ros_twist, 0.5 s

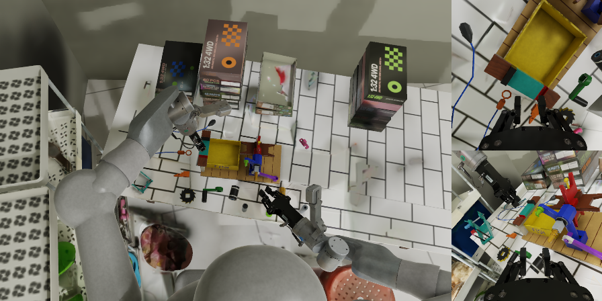R 377 -80 153, 73 65 -22, 49 -72 -49, 21. L 546 128 118, 2 -21 -98, -86 -50 9, 23. Camera 68 54 1236, 38 -1 -93, 2 -100 2

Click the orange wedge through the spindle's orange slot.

right_twist: {linear: {x: -0.038, y: 0.016, z: 0.014}, angular: {x: 0.46, y: 0.55, z: -0.13}}
right_gripper: {position: 0.022}
left_twist: {linear: {x: -0.067, y: 0.074, z: -0.035}, angular: {x: 0.38, y: 0.01, z: -0.59}}
left_gripper: {position: 0.024}
